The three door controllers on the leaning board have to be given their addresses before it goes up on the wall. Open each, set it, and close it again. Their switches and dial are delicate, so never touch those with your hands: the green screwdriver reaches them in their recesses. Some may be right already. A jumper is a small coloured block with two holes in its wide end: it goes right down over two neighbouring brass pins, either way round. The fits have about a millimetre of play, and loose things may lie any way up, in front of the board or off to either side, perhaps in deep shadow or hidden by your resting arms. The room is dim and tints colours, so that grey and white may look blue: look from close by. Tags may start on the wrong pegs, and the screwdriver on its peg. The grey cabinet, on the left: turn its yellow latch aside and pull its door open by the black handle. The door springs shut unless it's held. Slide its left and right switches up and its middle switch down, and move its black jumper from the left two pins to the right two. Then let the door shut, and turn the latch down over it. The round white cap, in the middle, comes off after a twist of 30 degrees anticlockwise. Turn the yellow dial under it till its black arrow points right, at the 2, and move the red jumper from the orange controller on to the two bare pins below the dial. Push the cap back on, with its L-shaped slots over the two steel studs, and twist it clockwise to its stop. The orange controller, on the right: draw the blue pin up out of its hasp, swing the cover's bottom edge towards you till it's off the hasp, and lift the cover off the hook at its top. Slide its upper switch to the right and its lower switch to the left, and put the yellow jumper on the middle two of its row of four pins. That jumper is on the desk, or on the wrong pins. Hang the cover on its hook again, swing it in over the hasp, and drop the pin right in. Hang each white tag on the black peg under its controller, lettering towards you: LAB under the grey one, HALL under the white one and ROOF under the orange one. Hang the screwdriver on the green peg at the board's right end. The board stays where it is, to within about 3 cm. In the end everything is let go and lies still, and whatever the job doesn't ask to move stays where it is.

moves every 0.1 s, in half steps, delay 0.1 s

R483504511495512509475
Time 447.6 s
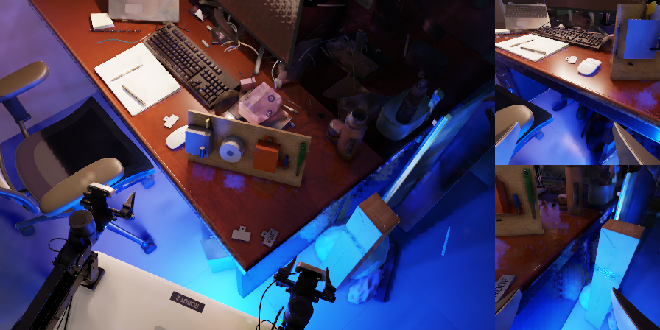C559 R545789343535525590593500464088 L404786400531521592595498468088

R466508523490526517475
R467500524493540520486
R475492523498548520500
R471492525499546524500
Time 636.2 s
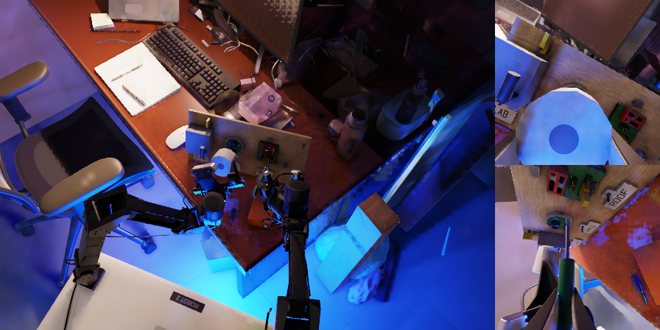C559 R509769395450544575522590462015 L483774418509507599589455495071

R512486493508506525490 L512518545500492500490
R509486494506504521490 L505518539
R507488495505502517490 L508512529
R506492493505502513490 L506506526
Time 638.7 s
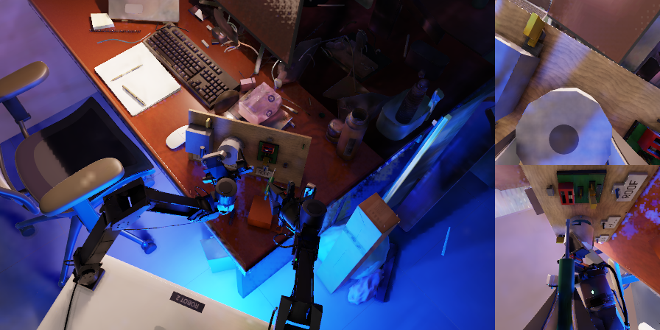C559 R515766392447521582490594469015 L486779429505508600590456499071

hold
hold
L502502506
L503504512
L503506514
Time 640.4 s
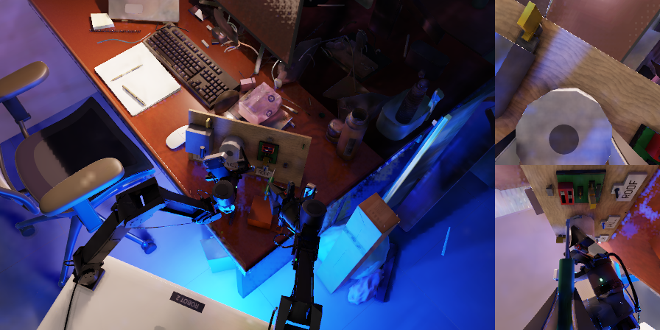C559 R515766392447521582490594469015 L487781433505497600588453494071

L501504508504500500490
L500504504
L500502504
L500502504
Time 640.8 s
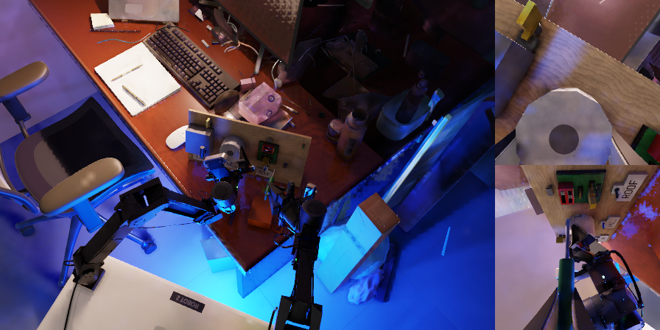C559 R515766392447521582490594469015 L487782434505495600588453494071

L500502504
L500502504
L500502504
L500502504
L500502504
L500502504
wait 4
L502502504503506514490
L502500504506510526490
L500500504509512533490
L501502502509514537490
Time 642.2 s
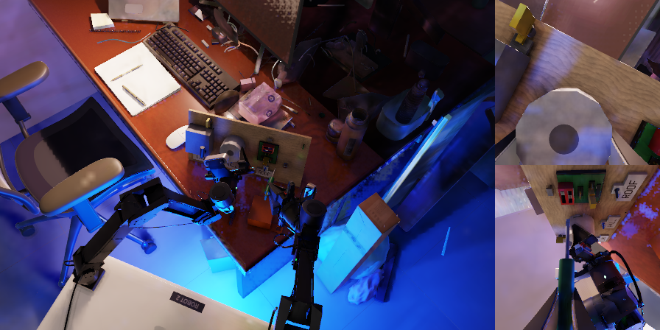C559 R515766392447521582490594469015 L488781434510493599592462488071

L501502502510514539490
L502502504510514539490
L501502502510514539490
L501502502510514539490
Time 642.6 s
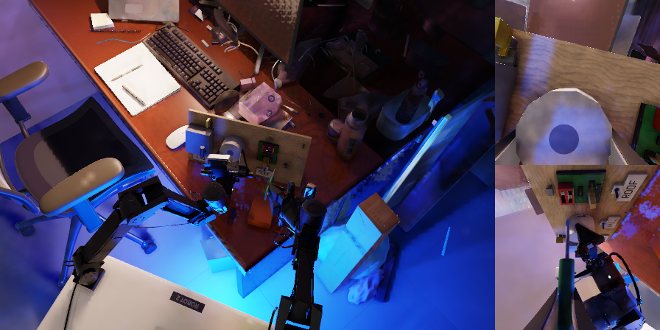C559 R515766392447521582490594469015 L488781434520490597596484479071

L501500502509512537490
L503502501509512537490
L503502501504508526490
L500502500502504514490
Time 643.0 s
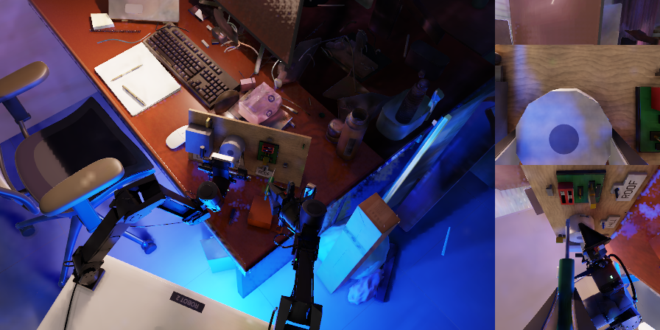C559 R515766392447521582490594469015 L488781434528489595596502472071

L500502500500502511490
L500502500500502511490
L502502499500500511518
L500504500501500513518
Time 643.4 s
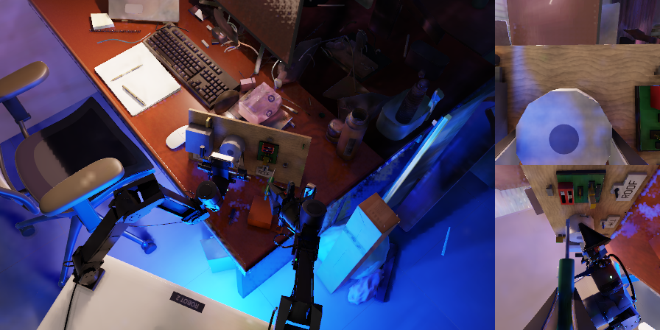C559 R515766392447521582490594469015 L488781434529489595596502471072

L500502500500500511516
L501496491
L504494488
L504494488
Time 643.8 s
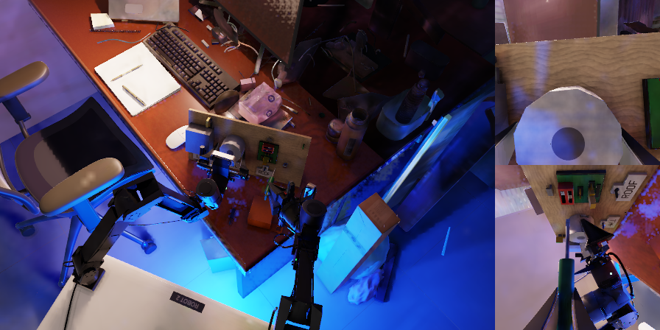C559 R515766392447521582490594469015 L487783436529491595596508472088

L502494488
L502492488
L504492488
L502494488
L502494488
L502492488
L502492488
L504492488
L504492488
L502492488
L502492488
L502492488
L502492488
L502492488
L501494491
L498496496
hold
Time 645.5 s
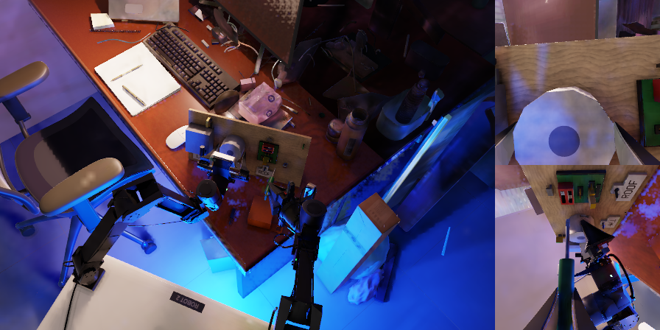C559 R515766392447521582490594469015 L488782435529491595596507471088

hold
hold
hold
L491488473
L483478447497500499500
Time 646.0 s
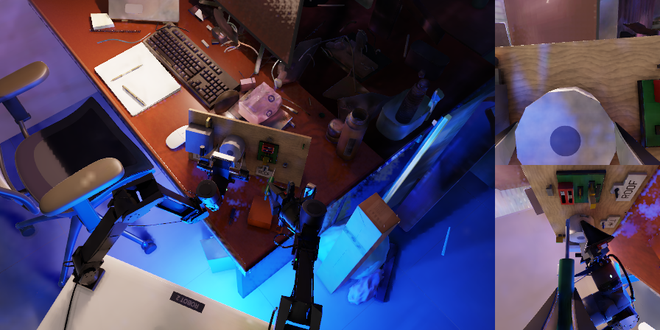C559 R515766392447521582490594469015 L487782433529491595596508472088

L485474448
L476472467491500499460
L464470480484498502460
L451460496474496504460
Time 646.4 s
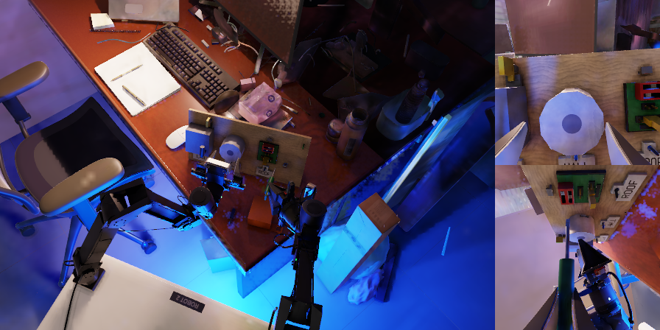C559 R515766392447521582490594469015 L482774425529495596596506471055

L444462512466496507468
L441470530460498508480
L445478540456498509493
L462490544463500509500
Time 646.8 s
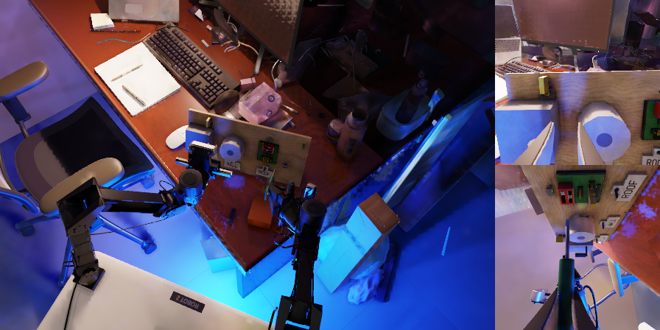C559 R515766392447521582490594469015 L471764430526515595596502473023

L475502540471500508500
L484510535477500507500
L488504529483500505500
L494504517490500502500
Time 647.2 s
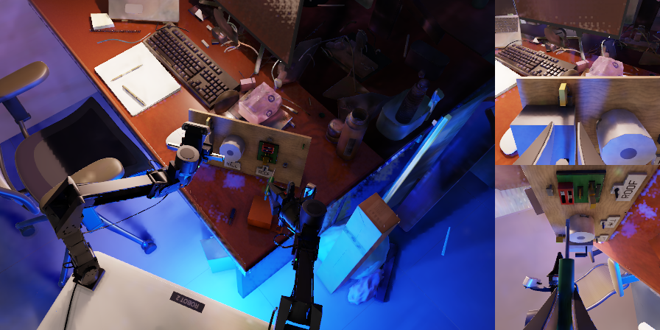C559 R515766392447521582490594469015 L467762436525529592596502473023

L500510515494500500500
L503512518
L504510520
L504510520
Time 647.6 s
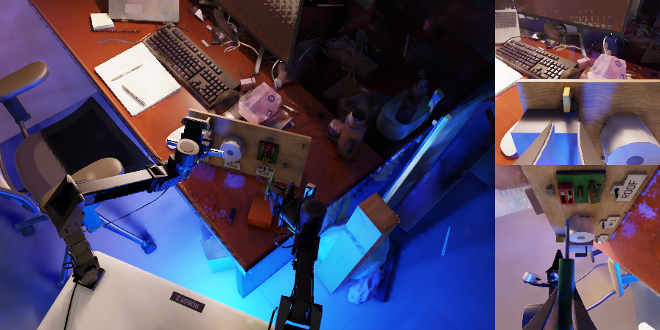C559 R515766392447521582490594469015 L467763439525531592596501473023

L505508517
L503506518
L505504517497500499500
L503504514
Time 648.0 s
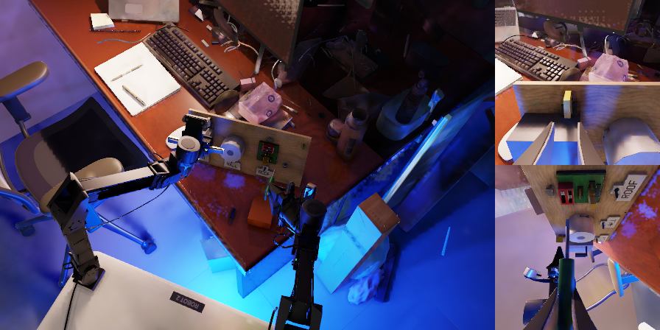C559 R515766392447521582490594469015 L468764442525532591596501473023

L503506507
L502508504
L502506504
L502506504
L502506504
L502506504
L502506504
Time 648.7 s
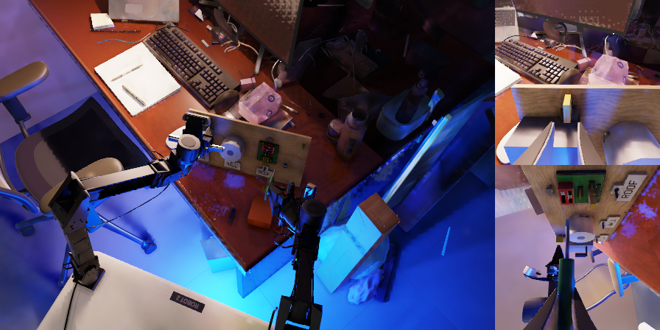C559 R515766392447521582490594469015 L468764442525532591596501473023

L501504502
hold
hold
hold
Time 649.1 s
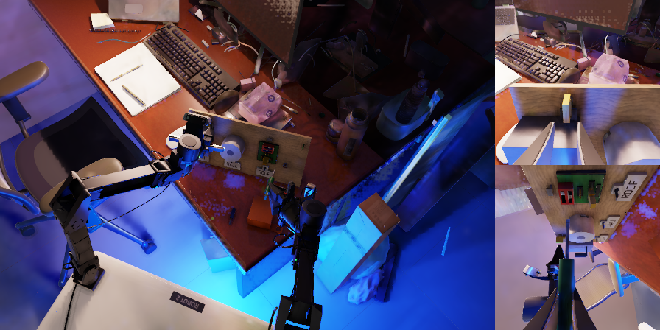C559 R515766392447521582490594469015 L468764443525533591596501473023

L502504510
L503506518
L504508520
L503502512
L504500509
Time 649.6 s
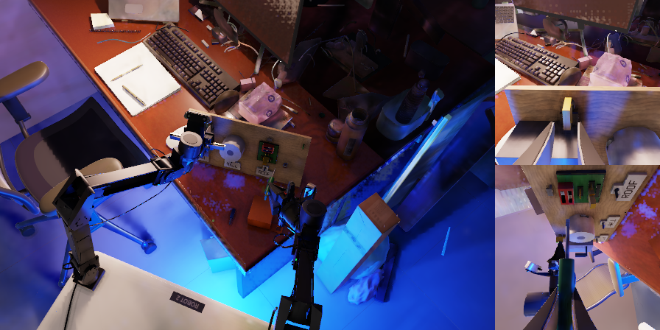C559 R515766392447521582490594469015 L468766445525534591596501474023

L505498513
L504502516
L504502516501502502500
L503500512
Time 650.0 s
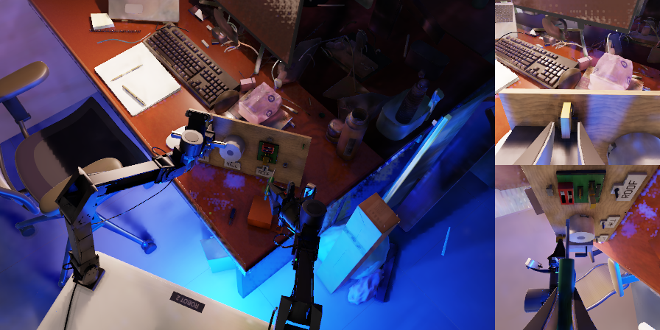C559 R515766392447521582490594469015 L469767448525534591596500473023

L502498506
hold
hold
hold
L501498502502500499477
